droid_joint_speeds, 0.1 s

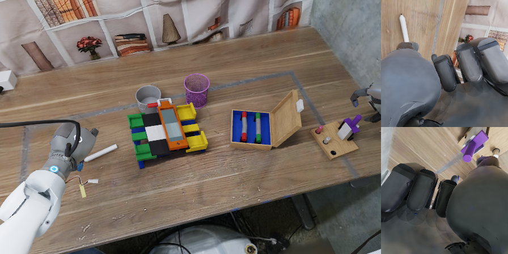R joints -65 -52 42 -72 -37 65 45, 423 -562 153, 7 3 -100, -99 -7 -7, 43, tips -38 -143 229, -33 -194 230, -10 -145 131, 11 -149 125, 27 -153 115. L joints 79 66 -8 -133 70 -4 -25, 510 259 182, 48 25 -84, 83 -45 34, 33, tips -29 144 235, -29 185 235, -4 146 139, 19 148 135, 33 153 123. Camera 48 86 875, 53 -15 -83, -27 -96 0

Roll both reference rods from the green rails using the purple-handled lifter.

[-0.11, -0.21, -0.18, 0.09, -0.10, -0.04, -0.40, 0.55, 0.000, 0.000, 0.000, 0.000, 0.000, 0.000, 0.000, 0.000, 0.000, 0.000, 0.000, 0.000, 0.000, 0.000, 0.000, 0.00, 0.00, 0.00, 0.00, 0.00, 0.00, 0.00, 0.63, 0.000, 0.000, 0.000, 0.000, 0.000, 0.000, 0.000, 0.000, 0.000, 0.000, 0.000, 0.000, 0.000, 0.000, 0.000]
